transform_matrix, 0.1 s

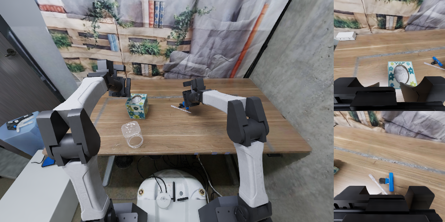R 573 -132 60, 71 19 -68, 25 -97 -1, 39. L 545 256 181, 73 -11 -68, -15 -99 0, 64. Camera -16 33 627, 69 -2 -72, -5 -100 -1
right matrix: 0.660 0.248 0.709 0.573 0.163 -0.969 0.187 -0.132 0.734 -0.008 -0.679 0.060; gripper: 0.039
left matrix: 0.673 -0.146 0.725 0.545 -0.097 -0.989 -0.110 0.256 0.733 0.003 -0.680 0.181; gripper: 0.064

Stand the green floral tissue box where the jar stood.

right matrix: 0.668 0.264 0.696 0.573 0.175 -0.965 0.197 -0.144 0.723 -0.010 -0.690 0.053; gripper: 0.040
left matrix: 0.677 -0.147 0.721 0.546 -0.096 -0.989 -0.112 0.255 0.730 0.007 -0.683 0.178; gripper: 0.063
